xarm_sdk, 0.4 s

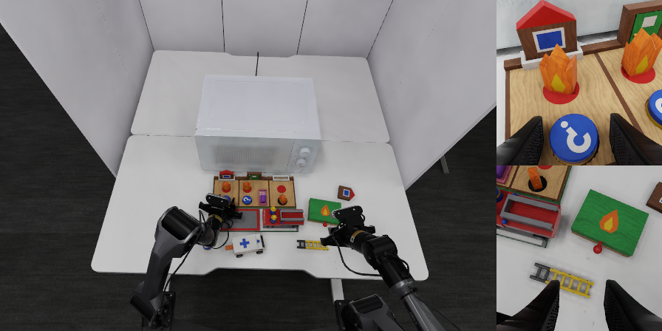R 223 -246 192, 51 14 -85, 27 -96 0, 34. L 391 120 29, 84 -21 -49, -24 -97 0, 50. Camera -93 47 1073, 52 -1 -85, 2 -100 2
right.set_servo_cartesian([223.2, -246.2, 192.1, -179.9, -32.2, 15.4])
right.set_gripper_position(293)
left.set_servo_cartesian([390.5, 120.3, 28.7, -179.5, -60.4, -14.3])
left.set_gripper_position(425)

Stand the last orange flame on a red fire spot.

right.set_servo_cartesian([228.8, -241.0, 189.2, -179.8, -32.2, 15.4])
right.set_gripper_position(292)
left.set_servo_cartesian([386.3, 120.5, 33.7, -179.6, -60.5, -14.4])
left.set_gripper_position(430)
